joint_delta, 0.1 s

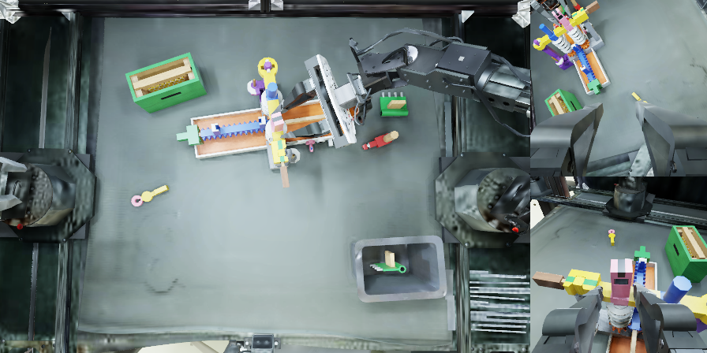R joints -38 2 32 79 47 68, 127 -32 164, -29 81 -52, 94 34 0, 34. L joints -4 -63 32 3 77 20, 11 308 320, 0 -68 -73, -92 28 -27, 32. Camera -5 -7 717, 7 1 -100, 1 -100 0

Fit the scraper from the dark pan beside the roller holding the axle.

R457444517440561538501 L500500500500500500501
